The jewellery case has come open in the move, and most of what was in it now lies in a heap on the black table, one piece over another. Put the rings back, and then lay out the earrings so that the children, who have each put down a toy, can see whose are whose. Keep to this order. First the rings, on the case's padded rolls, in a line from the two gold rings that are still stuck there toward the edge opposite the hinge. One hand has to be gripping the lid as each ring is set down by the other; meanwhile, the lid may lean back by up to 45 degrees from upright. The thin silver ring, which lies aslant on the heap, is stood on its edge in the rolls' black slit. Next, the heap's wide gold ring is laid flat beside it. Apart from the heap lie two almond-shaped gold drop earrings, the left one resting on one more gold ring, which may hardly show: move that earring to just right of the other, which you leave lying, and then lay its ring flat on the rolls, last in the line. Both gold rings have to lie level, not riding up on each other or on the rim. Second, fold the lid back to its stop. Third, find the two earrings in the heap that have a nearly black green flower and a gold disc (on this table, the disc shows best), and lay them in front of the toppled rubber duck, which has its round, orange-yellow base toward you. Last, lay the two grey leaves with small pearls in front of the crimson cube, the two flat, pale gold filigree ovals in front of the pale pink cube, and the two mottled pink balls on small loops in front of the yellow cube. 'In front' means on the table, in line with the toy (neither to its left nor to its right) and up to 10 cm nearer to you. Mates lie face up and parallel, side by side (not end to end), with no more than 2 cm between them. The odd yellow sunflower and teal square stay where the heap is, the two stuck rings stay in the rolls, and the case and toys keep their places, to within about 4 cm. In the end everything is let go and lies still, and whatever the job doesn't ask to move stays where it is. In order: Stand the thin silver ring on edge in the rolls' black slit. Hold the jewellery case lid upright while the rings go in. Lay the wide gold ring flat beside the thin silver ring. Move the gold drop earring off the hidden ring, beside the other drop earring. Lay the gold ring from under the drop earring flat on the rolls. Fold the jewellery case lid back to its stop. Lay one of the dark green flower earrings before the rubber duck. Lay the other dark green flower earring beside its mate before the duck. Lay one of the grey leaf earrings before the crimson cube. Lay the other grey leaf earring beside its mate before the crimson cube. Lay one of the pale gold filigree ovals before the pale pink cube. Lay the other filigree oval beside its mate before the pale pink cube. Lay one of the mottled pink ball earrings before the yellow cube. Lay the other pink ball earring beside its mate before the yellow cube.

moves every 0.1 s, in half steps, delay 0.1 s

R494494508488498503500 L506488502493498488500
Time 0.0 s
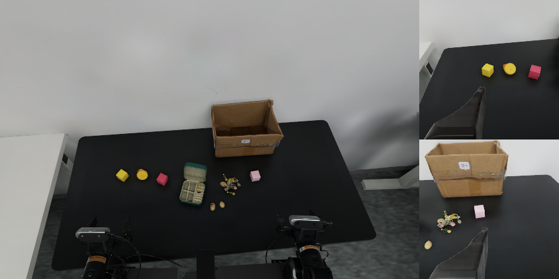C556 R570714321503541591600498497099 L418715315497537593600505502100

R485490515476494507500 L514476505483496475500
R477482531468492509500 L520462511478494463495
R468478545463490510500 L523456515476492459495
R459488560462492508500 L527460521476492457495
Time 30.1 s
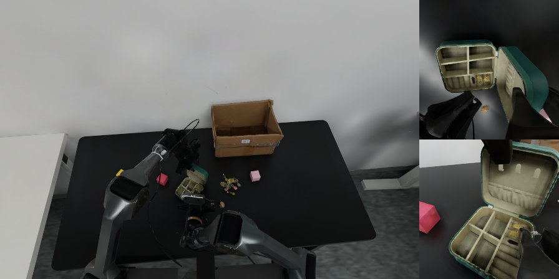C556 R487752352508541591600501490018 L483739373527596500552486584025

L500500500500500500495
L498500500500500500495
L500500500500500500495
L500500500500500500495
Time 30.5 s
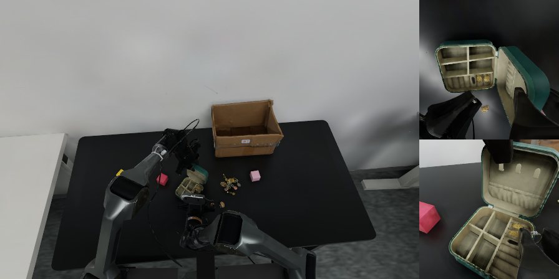C556 R487752352508541591600501490018 L483739373527596500552486584022

L500500500500500500508
L500500500
L496500502500492500500
L494500502500484500500
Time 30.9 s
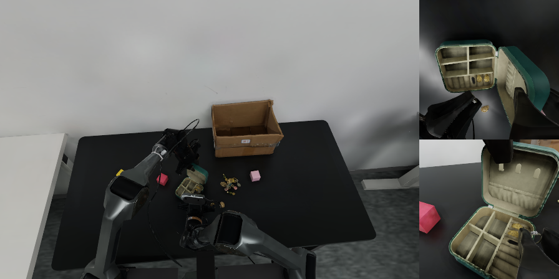C556 R487752352508541591600501490018 L483739373527596500552486584022

L492500502500478500500
L492500500500474500500
L492500500500472500500
L492500502500472500500
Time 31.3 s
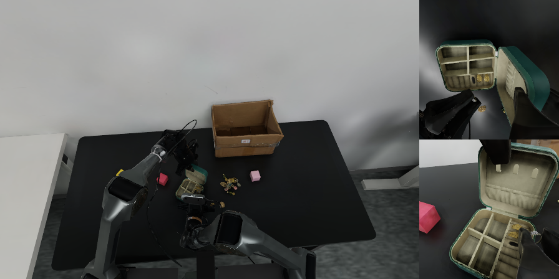C556 R487752352508541591600501490018 L482739372526597501544487589022

L494500502500472500500
L494498502502472500500
L494498502502472498500
L494498500502472498500
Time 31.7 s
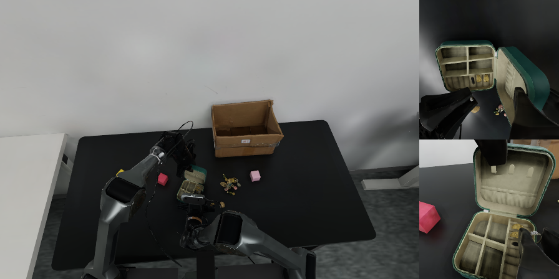C556 R487752352508541591600501490018 L480739372525597505531487594022

L496498500502472498500
L496498500502472500500
L498498500502482500500
L502498500502490500500
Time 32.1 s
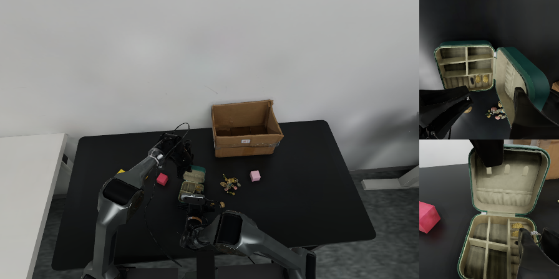C556 R487752352508541591600501490018 L479739372523597508518487598022

L504496502
L504496500
L506496500
L506498500
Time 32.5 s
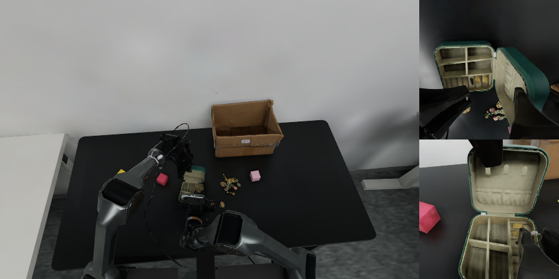C556 R487752352508541591600501490018 L479739372523597509516487598021

L504498502
L504498502
L504498502
L504498502
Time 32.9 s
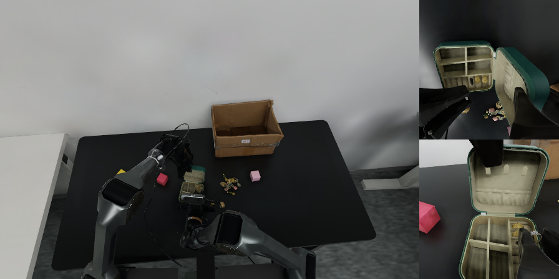C556 R487752352508541591600501490018 L479739372522597510515487598021

hold
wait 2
R496506508498504504500
R493510512496506506500
R491512516496506508500
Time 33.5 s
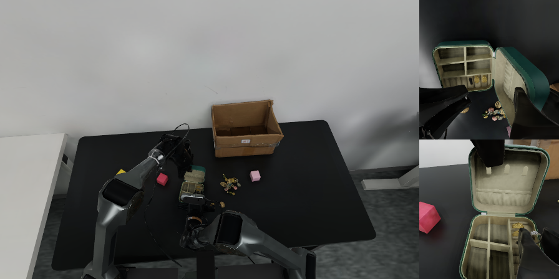C556 R487751353508541591600502490018 L479739372522597510515486598021

R493520514494506506500
R495526512494506504500
R498524508494504502500
R500524506
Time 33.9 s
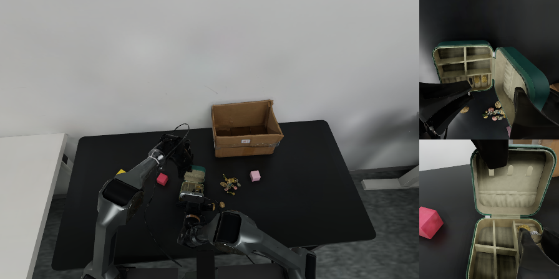C556 R485752354509542590599505488018 L479739372522597510515486598021

R500526504
R500524504
R498518504
R498514504
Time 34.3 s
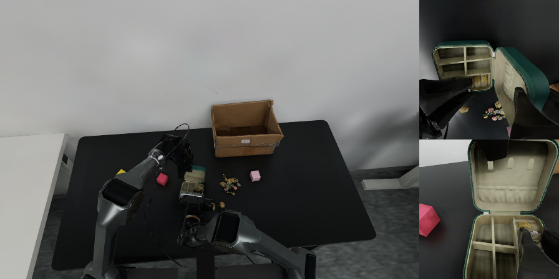C556 R486754354510542590599504487018 L479739372522597510515486598021

R496512504
R498512504
R498512504
R500510504
R500506502
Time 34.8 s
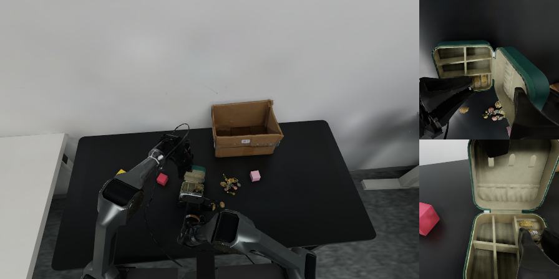C556 R485755355510543590599504487018 L479739372522597510515486598021

hold
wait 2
R502500502
R504502504
R504502504
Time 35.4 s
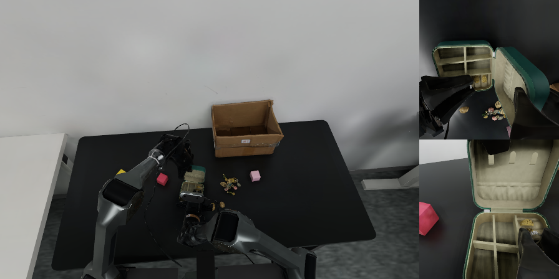C556 R485756355510544589599504487018 L479739372523597510515486598021

R502500502
hold
hold
hold
R500500500502500500514
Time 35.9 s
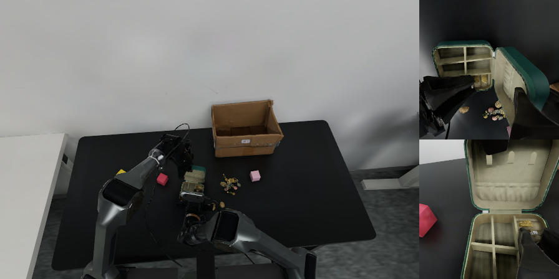C556 R486756355510544589599504486018 L479739372523597510515486598021

R500500500502500500506
hold
hold
hold
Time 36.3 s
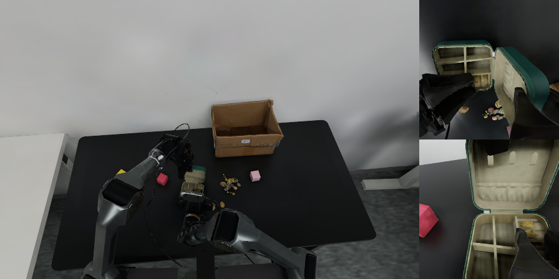C556 R486756355510544589599505487025 L479739372523597510515486598021

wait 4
R500488498
R500478498
R504460500496496498500
R508442500494494496500
R518450497484484489510
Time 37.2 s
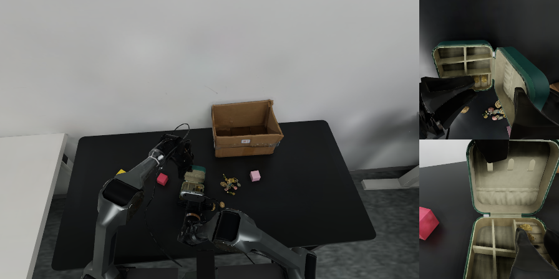C556 R486753355509543590599504487025 L479739372523597510515486598021

R530466495477476483510
R540484496473470481506 L498500500500500500517
R538488496471466481500 L498500500500500500517
R538490496471464481500 L498500498500500500509
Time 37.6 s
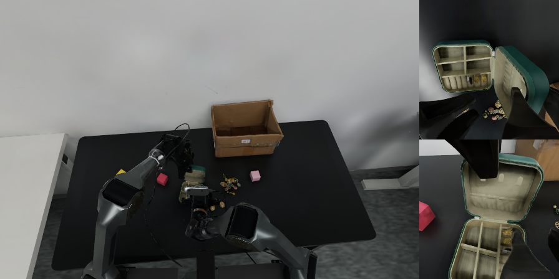C556 R491748355504553585600495499034 L479739372523597510515486598033

R538490498471462483500
R544492500471462485500 L502502504493504486500
R546494500471460485500 L504504508487508471500
R550496502473460487500 L505506512486512461500
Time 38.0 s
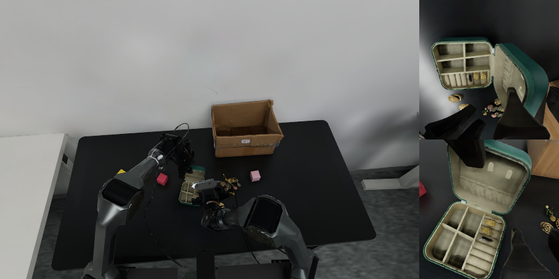C556 R499747355494566575597487519034 L480738373527596509515486598037

R552498504473458487500 L504512510486514459500
R554498506472456489500 L506514506488516457500
R556496507474454491500 L508512506490516456500
R560496507476454495500 L508510508492512454500
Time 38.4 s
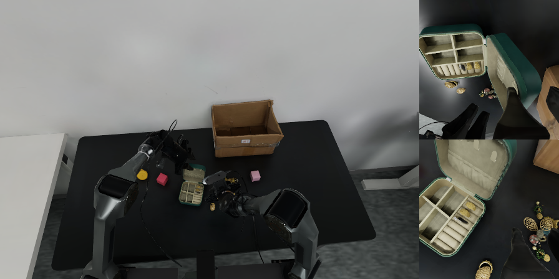C556 R509747357486578561590485540034 L481738376549587502517487598037

R562496509476452495500 L508510508494510452500
R560498511478450497500 L508510508498508452500
R560498511480448497500 L508508506500506452500
R549500516484448503500 L506510498499506468495
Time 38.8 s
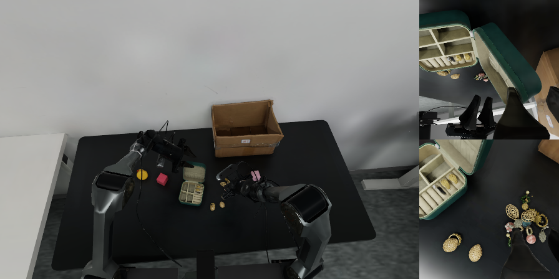C556 R521748359476586545577489562034 L482738379571571500517483597037

R543500524488450505500 L504510492497504482495
R537508524488450507500 L501510488496504494495
R533514520486452509500 L501510486494504498495
R520510511490462508500 L501512486494504498495
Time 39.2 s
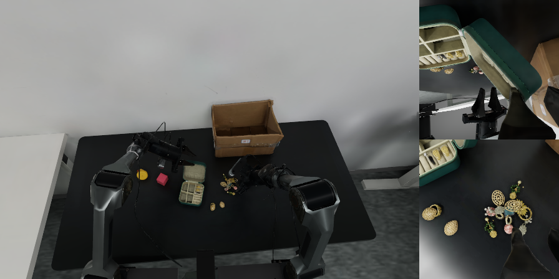C556 R531750364465589531560496580034 L483738381577563501515480597031

R510510510494468508500 L501510486494504498495
R506512510496472508500 L501510488496502498495
R503512512496472508500 L500506492496502498495
R502504506496480506500 L500504496498500500495
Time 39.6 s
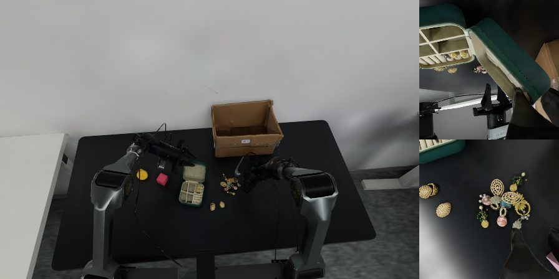C556 R534754367459589520546501589034 L483739379578563499517481597024

R492502504498488504500 L500502500500500500495
R486502503500492504500 L500500500500500500495
R482502503500494504500 L498500500500500500495
R480502505500496504500 L498502500500500502495
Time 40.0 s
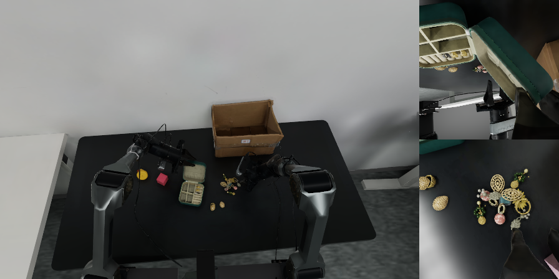C556 R535756367458589516541503591034 L483739379578562498516482597019

R478502507 L500502500500500502495
R478500507 L500500500500500500509
R482496505
R488492505
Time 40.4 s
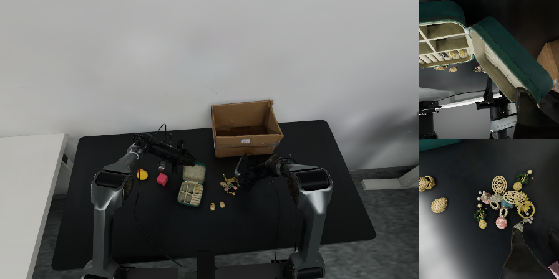C556 R533758368457589515540504591034 L483739379578562498516482597018

R490492506
R490490506
R490490506
R492492504
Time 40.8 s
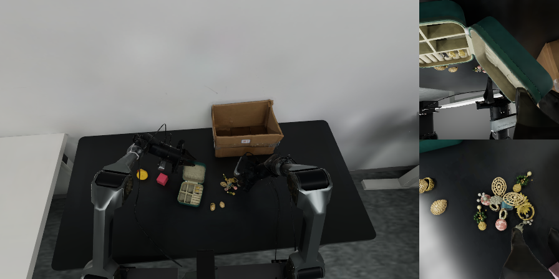C556 R533757368457589516541504591034 L483739379578562498516482597018

R494494502
R494496500
R496496498
R496498496
